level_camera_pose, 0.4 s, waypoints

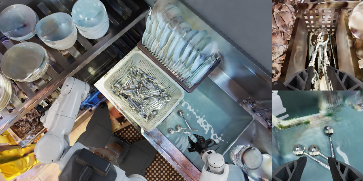R 356 1186 -44, -24 81 54, 92 0 40, 37. L -621 1267 149, -52 77 38, 64 4 77, 22. Camera 1367, 0 98 21, 100 0 0
R589797239476581554592500540037 L345817287448577538564504577022

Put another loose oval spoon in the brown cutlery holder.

L354800284430557543557508582023
